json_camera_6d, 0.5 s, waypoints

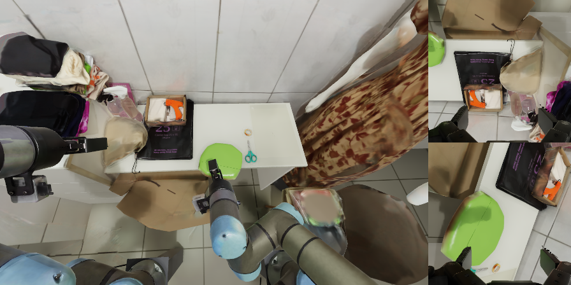R 13 108 662, -6 -33 94, -32 -88 -34, 87. L -317 1 440, -4 -7 100, -100 4 -4, 88. Camera 850, 3 -44 -90
{"right": {"position": [0.013, 0.108, 0.662], "rotation": [-0.944, 0.326, 0.051, -0.323, -0.884, -0.337], "gripper": 0.087}, "left": {"position": [-0.317, 0.001, 0.440], "rotation": [0.033, 0.997, 0.068, -0.999, 0.036, -0.037], "gripper": 0.088}}

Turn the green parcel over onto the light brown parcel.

{"right": {"position": [-0.009, 0.106, 0.734], "rotation": [-0.987, 0.111, 0.113, -0.152, -0.873, -0.464], "gripper": 0.087}, "left": {"position": [-0.317, 0.001, 0.440], "rotation": [0.033, 0.997, 0.068, -0.999, 0.036, -0.037], "gripper": 0.088}}
